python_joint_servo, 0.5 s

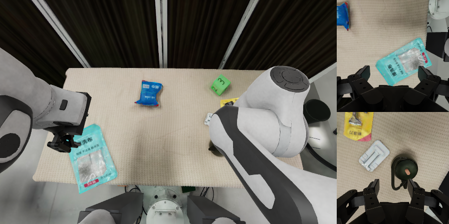R joints -12 -17 15 -153 6 136 20, 399 -237 189, 0 -1 -100, -92 -38 1, 51. L joints 0 -41 0 -153 1 112 44, 330 249 310, 0 2 -100, -100 1 0, 85. Camera 217 -19 775, 36 2 -93, 6 -100 0
right.servo_j([-0.209, -0.299, 0.254, -2.677, 0.103, 2.381, 0.351])
right.gripper.move(0.051)
left.servo_j([-0.008, -0.712, -0.008, -2.672, 0.018, 1.958, 0.770])
left.gripper.move(0.085)

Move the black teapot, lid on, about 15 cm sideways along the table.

right.servo_j([-0.204, -0.294, 0.249, -2.677, 0.107, 2.385, 0.346])
